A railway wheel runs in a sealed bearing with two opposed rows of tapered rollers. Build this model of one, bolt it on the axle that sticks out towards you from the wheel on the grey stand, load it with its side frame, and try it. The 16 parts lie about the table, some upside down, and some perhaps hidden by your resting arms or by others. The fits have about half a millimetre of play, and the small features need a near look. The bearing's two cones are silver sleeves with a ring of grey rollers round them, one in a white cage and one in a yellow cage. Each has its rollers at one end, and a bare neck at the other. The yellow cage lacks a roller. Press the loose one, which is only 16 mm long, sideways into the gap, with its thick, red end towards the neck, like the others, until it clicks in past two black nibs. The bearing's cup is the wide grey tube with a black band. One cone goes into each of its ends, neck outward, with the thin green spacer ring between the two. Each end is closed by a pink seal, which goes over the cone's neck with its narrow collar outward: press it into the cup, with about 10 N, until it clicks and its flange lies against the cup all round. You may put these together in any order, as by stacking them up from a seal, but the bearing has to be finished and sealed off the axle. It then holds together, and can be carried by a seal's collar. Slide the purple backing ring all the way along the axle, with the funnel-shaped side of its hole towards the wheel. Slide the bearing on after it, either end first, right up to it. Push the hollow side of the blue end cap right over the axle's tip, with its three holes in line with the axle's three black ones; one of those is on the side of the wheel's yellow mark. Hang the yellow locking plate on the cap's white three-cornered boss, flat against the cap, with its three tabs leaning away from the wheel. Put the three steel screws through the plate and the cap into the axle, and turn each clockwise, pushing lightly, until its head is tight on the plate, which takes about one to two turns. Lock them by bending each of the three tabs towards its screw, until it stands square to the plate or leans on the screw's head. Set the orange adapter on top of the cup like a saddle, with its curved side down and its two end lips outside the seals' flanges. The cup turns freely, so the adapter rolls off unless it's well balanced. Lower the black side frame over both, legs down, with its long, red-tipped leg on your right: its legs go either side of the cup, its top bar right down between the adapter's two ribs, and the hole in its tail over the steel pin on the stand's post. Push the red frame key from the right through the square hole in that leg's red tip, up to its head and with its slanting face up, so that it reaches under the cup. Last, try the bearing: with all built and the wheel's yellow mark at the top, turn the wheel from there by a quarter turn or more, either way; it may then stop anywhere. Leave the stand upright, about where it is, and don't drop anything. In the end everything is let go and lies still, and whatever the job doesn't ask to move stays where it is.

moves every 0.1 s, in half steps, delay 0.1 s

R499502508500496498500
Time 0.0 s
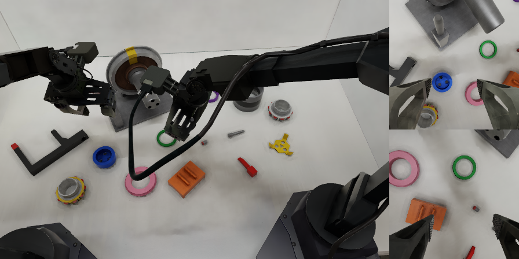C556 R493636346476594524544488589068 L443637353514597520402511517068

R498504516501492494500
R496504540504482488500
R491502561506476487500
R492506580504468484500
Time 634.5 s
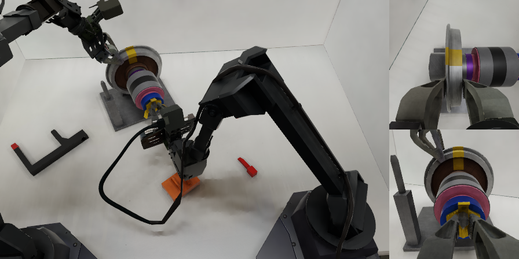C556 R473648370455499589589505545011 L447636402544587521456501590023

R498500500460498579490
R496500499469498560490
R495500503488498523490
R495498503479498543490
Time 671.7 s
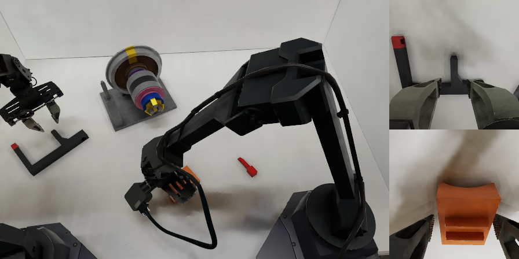C556 R491675325520597516437500577058 L397662362500600499429500430037

R500500498500500500460
R500500498500500500460
R498500500500500500460
R500482498
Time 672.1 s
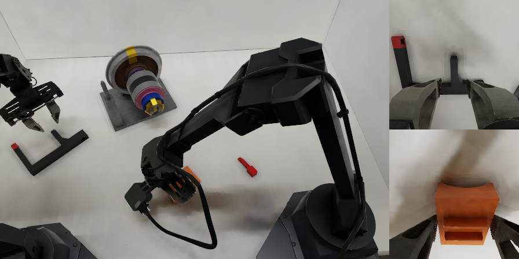C556 R491675325520597516437500577058 L397662362500600499429500430037

R500464500
R500448502
R495440503
R493456503
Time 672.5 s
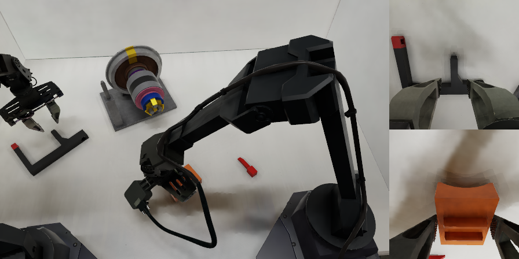C556 R492670325521596516437501578058 L397662362500600499429500430037

R492474501
R492484501
R492486501
R491486503
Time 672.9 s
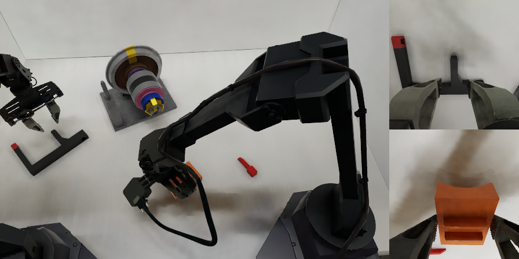C556 R492669325522596516438501578058 L397662362500600499429500430037

R491486503
R494490501
R496494499
R496496501
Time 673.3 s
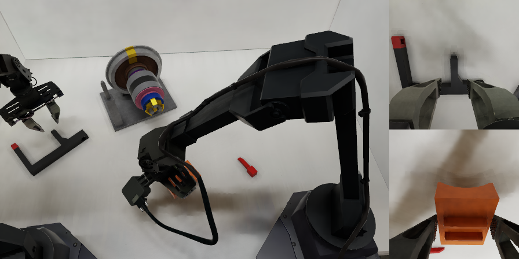C556 R491667325520597516437500578058 L397662362500600499429500430037

R496498499
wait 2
R491492507500496502490
R482484513498492502490
R463464533498482502490
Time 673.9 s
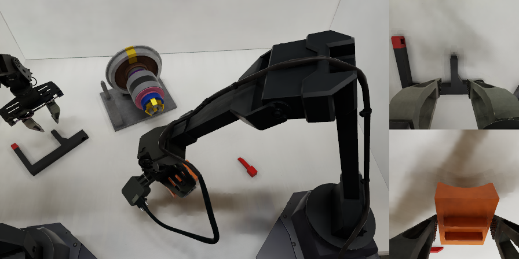C556 R491666325520597516435501576058 L397662362500600499429500430037

R450448549497476504490
R440430564495468503490
R437416571495464505490
R442406574497464506490
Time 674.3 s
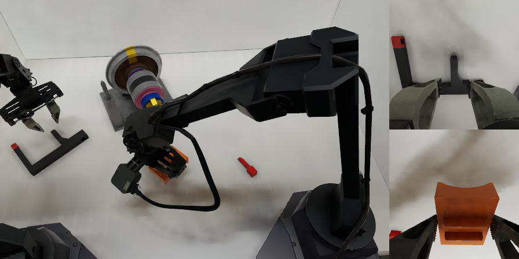C556 R482658333516597516422503562058 L397662362500600499429500430037

R446402573497462506490
R453398572497462506490
R459396571497462506490
R465404570499462506490
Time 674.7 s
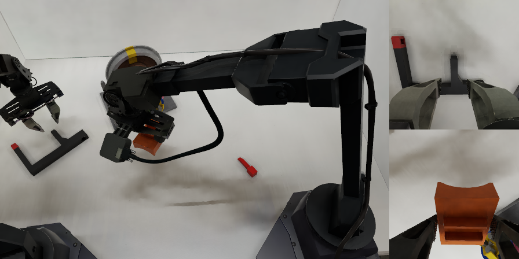C556 R473642345511598516408504539058 L397662362500600499429500430037

R471412568501462506490
R475438569501462506490
R477462571501462506490
R479488572503462505490
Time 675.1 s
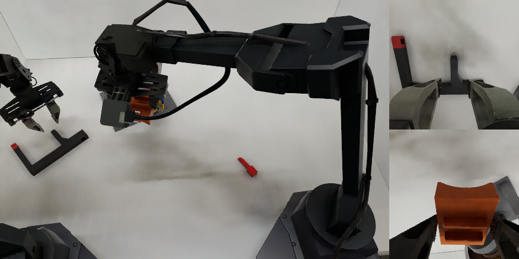C556 R468628358502599517400500510058 L397662362500600499429500430037

R479506574504462503490
R480514576506462501490
R482514578506462501490
R485512573506464501490
